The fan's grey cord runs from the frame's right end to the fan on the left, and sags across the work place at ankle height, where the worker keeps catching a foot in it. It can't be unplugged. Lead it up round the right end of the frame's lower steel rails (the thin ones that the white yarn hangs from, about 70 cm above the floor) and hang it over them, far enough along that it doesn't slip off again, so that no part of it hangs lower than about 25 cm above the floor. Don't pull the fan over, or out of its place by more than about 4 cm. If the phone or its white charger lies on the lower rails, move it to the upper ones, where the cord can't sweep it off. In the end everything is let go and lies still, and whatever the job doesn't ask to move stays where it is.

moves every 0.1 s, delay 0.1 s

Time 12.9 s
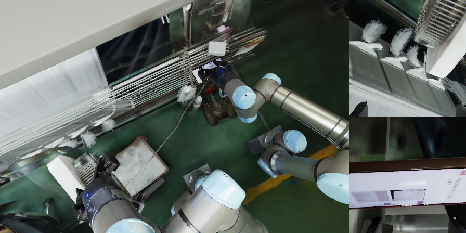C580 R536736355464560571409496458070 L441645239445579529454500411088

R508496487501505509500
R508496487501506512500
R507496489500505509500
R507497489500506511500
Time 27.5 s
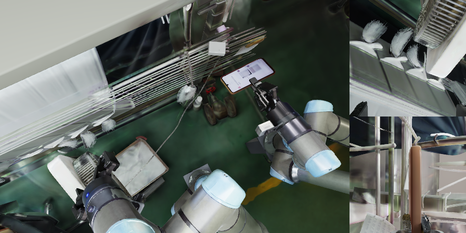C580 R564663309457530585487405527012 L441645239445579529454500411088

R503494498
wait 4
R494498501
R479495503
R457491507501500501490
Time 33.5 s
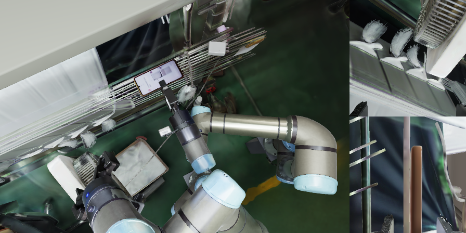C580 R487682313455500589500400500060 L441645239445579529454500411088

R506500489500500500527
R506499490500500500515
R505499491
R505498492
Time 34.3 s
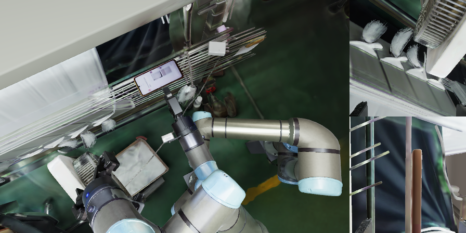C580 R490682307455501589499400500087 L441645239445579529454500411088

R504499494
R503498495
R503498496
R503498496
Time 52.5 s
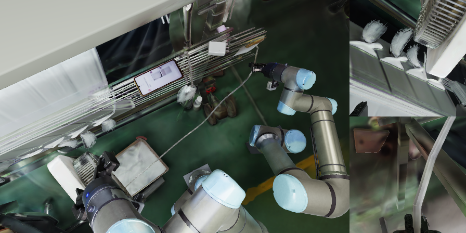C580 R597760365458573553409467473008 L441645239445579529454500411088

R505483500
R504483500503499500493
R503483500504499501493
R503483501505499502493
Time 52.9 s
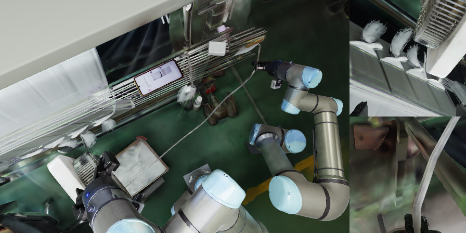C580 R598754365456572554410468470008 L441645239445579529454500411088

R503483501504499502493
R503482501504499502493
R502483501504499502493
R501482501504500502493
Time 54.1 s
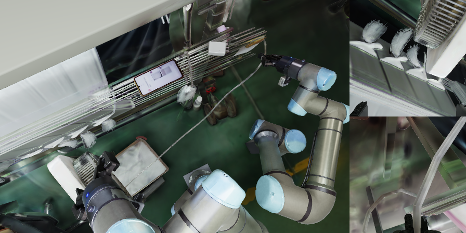C580 R600736367450560562414466463008 L441645239445579529454500411088

R500492500
R500496500
R501498500
hold
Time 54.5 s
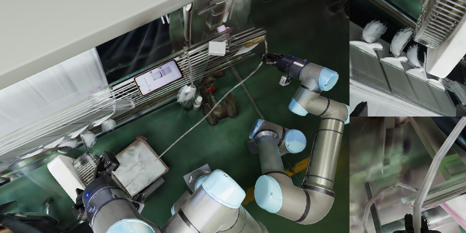C580 R600734367450559563414466463008 L441645239445579529454500411088

hold
hold
hold
R496498505503500502493
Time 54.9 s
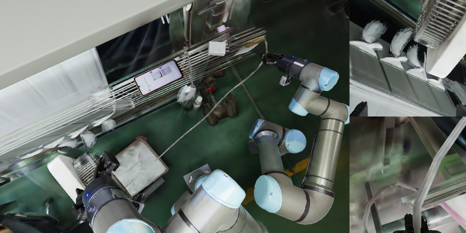C580 R600734367450559563414466463008 L441645239445579529454500411088

R491496509506500503493
R488497511507500504493
R488497510507500504493
R488498510507500504493
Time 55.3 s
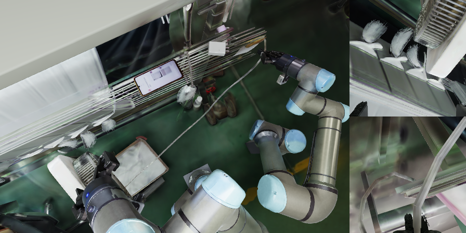C580 R596732370448551568415466460008 L441645239445579529454500411088

R487498510507500504493
R487499510507500504493
R488499510507500504493
R487501508506500503493
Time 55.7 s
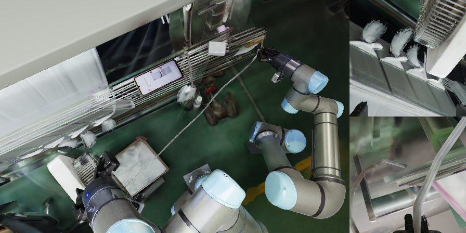C580 R592731374445542573417466457008 L441645239445579529454500411088

R485503506505500502493
R484504504503500502493
R484505504503500502493
R485505503503500502493
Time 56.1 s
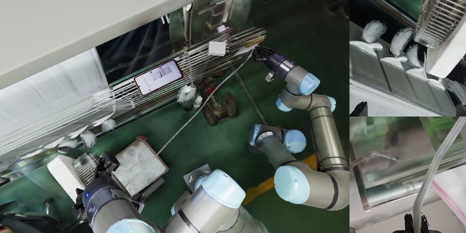C580 R586731376444536575418466455008 L441645239445579529454500411088

R485506502503500501493
R484506501503500501493
R484506501503499501493
R484506500
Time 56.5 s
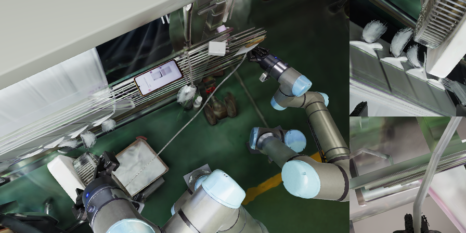C580 R580732377443531576418467453008 L441645239445579529454500411088

R485505498501500500493
R484505497502500500493
R484504498
R484504497501500499493
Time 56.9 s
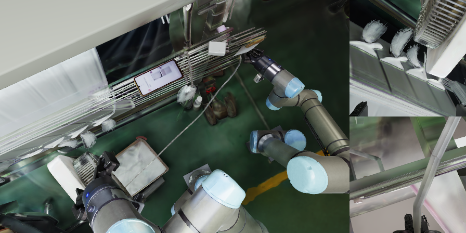C580 R575734376443529577418469451008 L441645239445579529454500411088

R484504496
R484503495501500498493
R484503495
R484503495502500499493
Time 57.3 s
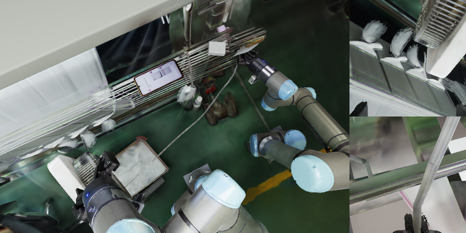C580 R569734374444529578418471451008 L441645239445579529454500411088

R484503495
R484503495501501499493
R485503495501500498493
R485503495
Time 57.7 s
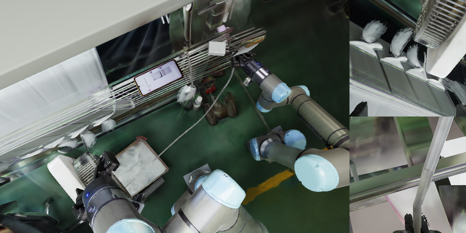C580 R564734373445528579417473451008 L441645239445579529454500411088

R484503496501500498493
R483503496
R484503496501500498493
R485503496
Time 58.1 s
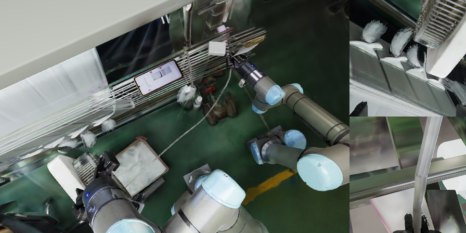C580 R558735371445527579417475451008 L441645239445579529454500411088

R484502496501500498493
R483502497501501498493
R483502497501501497493
R484503497501500497493
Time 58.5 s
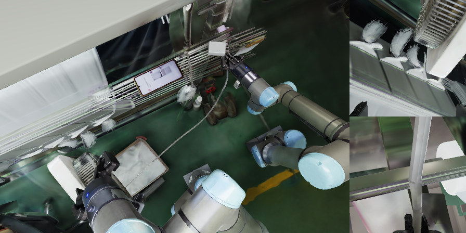C580 R552735370447527580416479451008 L441645239445579529454500411088

R484502497501500497493
R484502497
R483501497501500498493
R484500496500500498493
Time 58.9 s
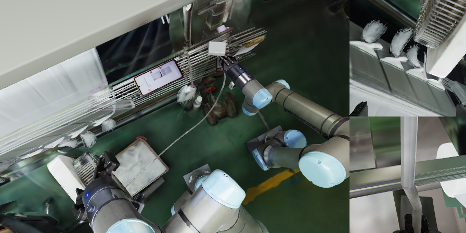C580 R546735369447527581415482451008 L441645239445579529454500411088

R484499495
R485498494500501498493
R485498494
R486497493500501498493
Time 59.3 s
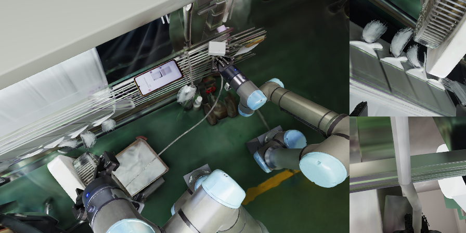C580 R541733367449528581414484451008 L441645239445579529454500411088

R486496493
R486496493
R486496493499500499493
R486496492
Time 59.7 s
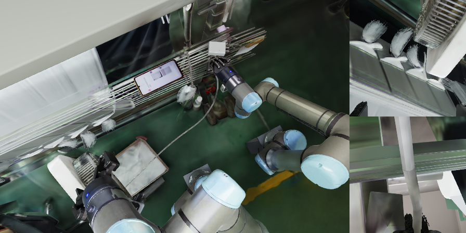C580 R536731365450528582414485452008 L441645239445579529454500411088

R486496492499500498493
R487496492
R487496493499501498493
R492498489498501500493
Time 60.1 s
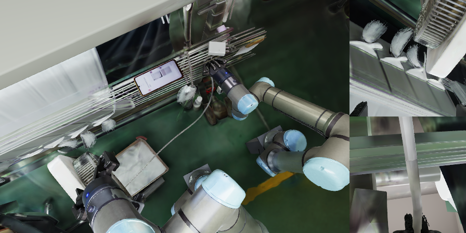C580 R531729362450530582413486452008 L441645239445579529454500411088

R497501486496502502493
R501503483495502503493
R501503483495502503493
R504505485496501503493
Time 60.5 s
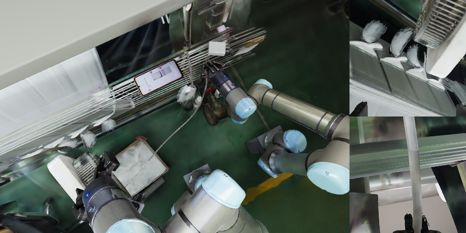C580 R531729356451532581413481455008 L441645239445579529454500411088

R507506486496501503493
R509507487495501503493
R509507487495501503493
R510508488495501504493
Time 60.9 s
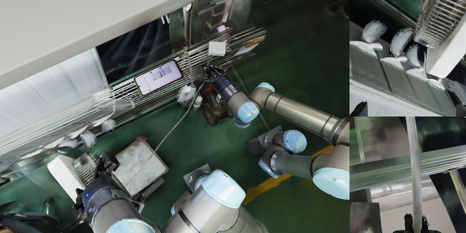C580 R533731352451535580413475458008 L441645239445579529454500411088

R511509490496502504493
R512509491495502504493
R512509491495502503493
R512510491495501503493
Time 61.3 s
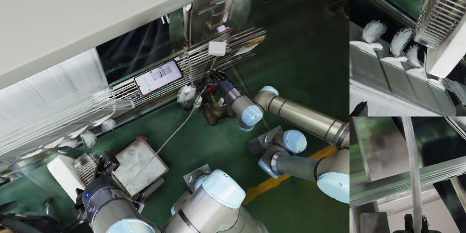C580 R537733348451537579414468461008 L441645239445579529454500411088

R512511493496502503493
R513511494496502504493
R513510494495502504493
R509507496497501502493
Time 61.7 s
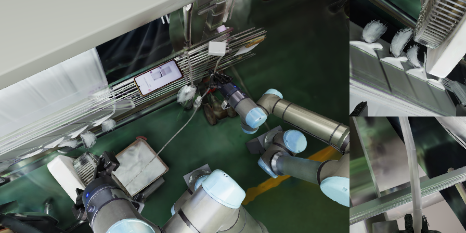C580 R542737346451538578415462465008 L441645239445579529454500411088

R507508497497501501493
R506510498497501501493
R507512497496501502493
R506511498496501501493
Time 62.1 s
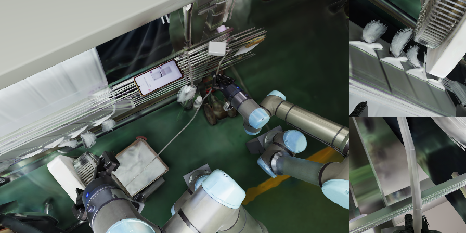C580 R544740345451540577415459467008 L441645239445579529454500411088

R506510498497501501493
R506509499497501501493
R504507499
R503506500
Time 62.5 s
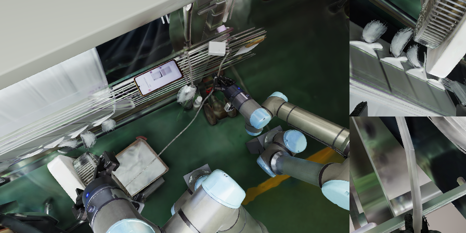C580 R546742344451542576415457469008 L441645239445579529454500411088

R502508500498501499493
R502509500
R502508500
R502507500499500500493
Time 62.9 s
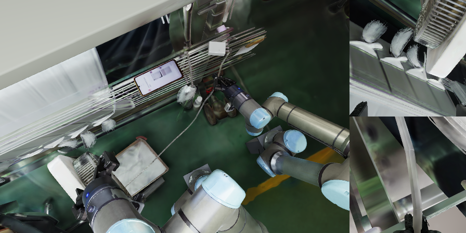C580 R546744344452543576415457470008 L441645239445579529454500411088

R502507500
R501507500498500500493
R501506500
R501507500
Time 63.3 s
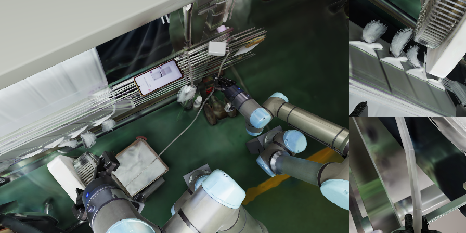C580 R546745344451544575415456471008 L441645239445579529454500411088

R502506500499500499493
R501506500
R502505500498501499493
R501505500
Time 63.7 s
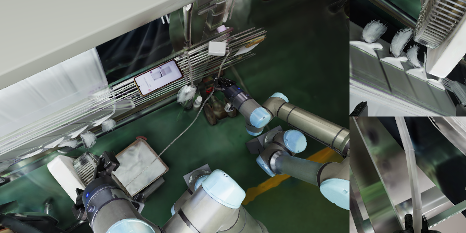C580 R547747345452545575415456471008 L441645239445579529454500411088

R501505500
R501504500
R501504500
R501505500
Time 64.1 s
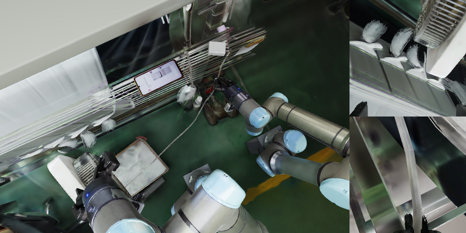C580 R547748345452546575415456472008 L441645239445579529454500411088

R501505500499500499493
R501505500
R501505500
R501503500
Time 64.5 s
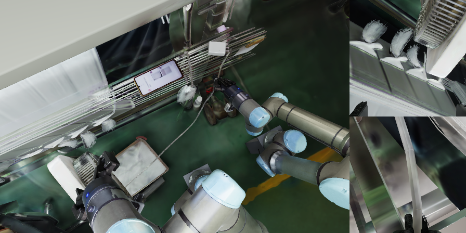C580 R547748345452546575414456472008 L441645239445579529454500411088

R501503500
R501502500
R501502500
hold
hold
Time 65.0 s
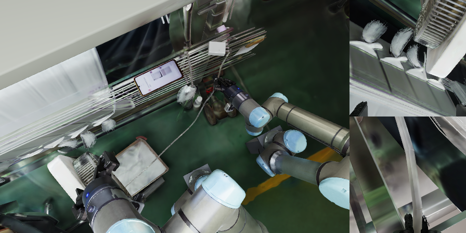C580 R547749345452547575414456473008 L441645239445579529454500411088

hold
hold
R500500500499500500532
R500500500499500500532
R500500500500500501532
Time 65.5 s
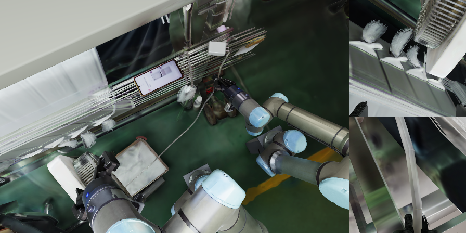C580 R547749345453547574414456473019 L441645239445579529454500411088

R499499500500500501521
R500500500500500500508
hold
hold
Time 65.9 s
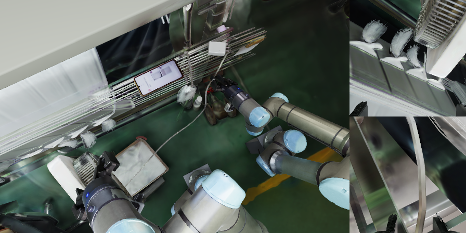C580 R547749345453547574414456473040 L441645239445579529454500411088

hold
hold
hold
hold
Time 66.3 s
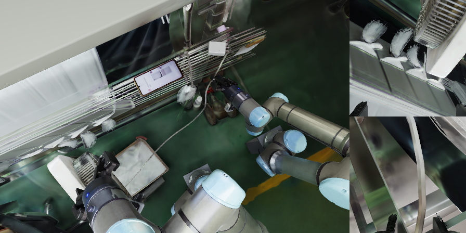C580 R547749345452547574414456473040 L441645239445579529454500411088

hold
hold
hold
R502498496
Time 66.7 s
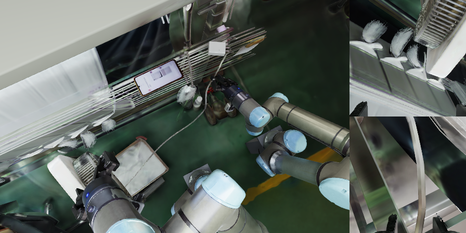C580 R547749345452547574414456473039 L441645239445579529454500411088

R505495491
R508493487
R509494487
R509493488500499499500
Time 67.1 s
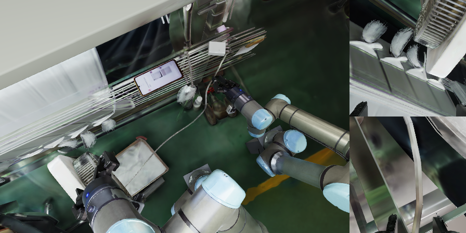C580 R550746341452547574414456473039 L441645239445579529454500411088

R509493489500497498500
R509492490500496498500
R509492491500496498500
R508492492500491495500
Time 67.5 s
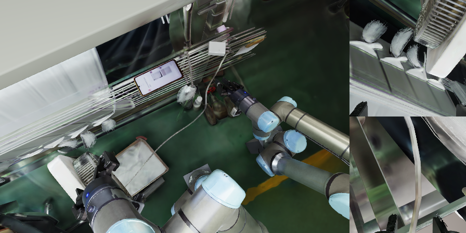C580 R553743337450547573415458469039 L441645239445579529454500411088

R508491494501485491500
R508490496501481489500
R508489497502481489500
R508489498502481490500
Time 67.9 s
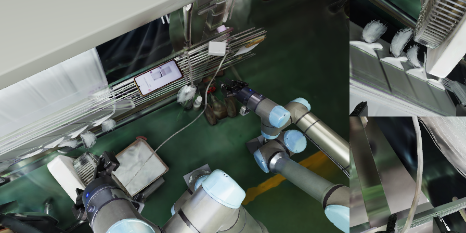C580 R555739335442553562419468451039 L441645239445579529454500411088

R509489498502481490500
R509488499501481489500
R509488498501481489500
R508488498502481489500
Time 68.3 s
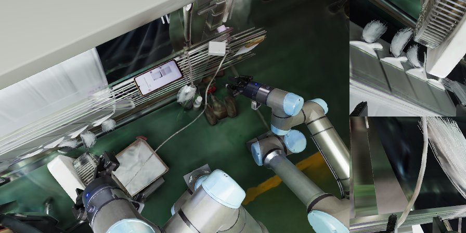C580 R559735335436561547430480432039 L441645239445579529454500411088

R508488498502481490500
R508488498502481489500
R509489498501481489500
R509490498501481489500
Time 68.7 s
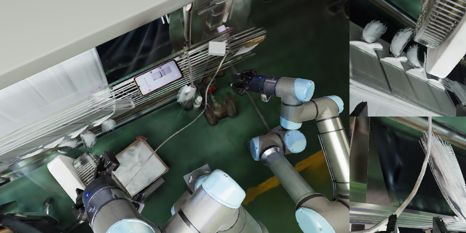C580 R562731334435569533447490416039 L441645239445579529454500411088

R509490499501481490500
R509489499501480490500
R509489499501480490500
R508491499501483490500
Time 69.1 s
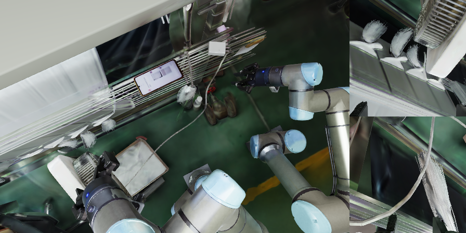C580 R565727333438577518469497405039 L441645239445579529454500411088

R507493499501486492500
R504496499501492495500
R502499500500496498500
hold
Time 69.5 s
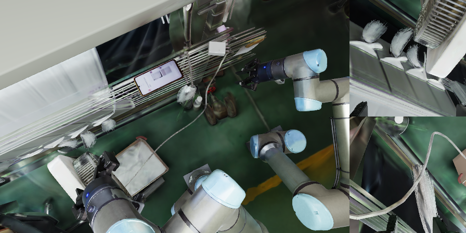C580 R567725333442581512480500402039 L441645239445579529454500411088

hold
hold
hold
hold
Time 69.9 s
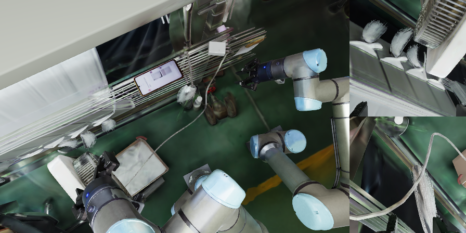C580 R567725333442581511481500402039 L441645239445579529454500411088

hold
hold
hold
hold
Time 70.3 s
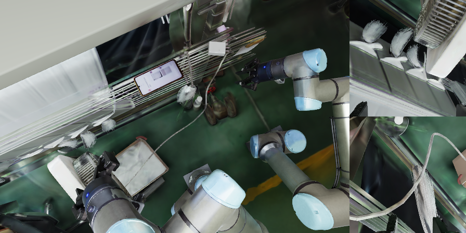C580 R567725333443581511481500402039 L441645239445579529454500411088

hold
hold
hold
hold
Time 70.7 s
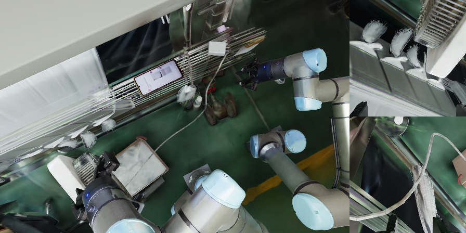C580 R567725333443581511481500402039 L441645239445579529454500411088

hold
hold
hold
hold
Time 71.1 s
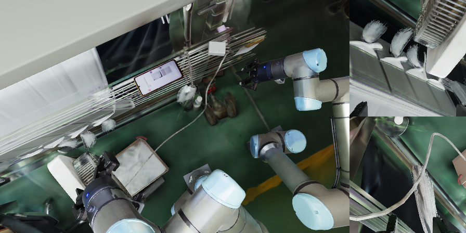C580 R567725333443581511481500402039 L441645239445579529454500411088

done
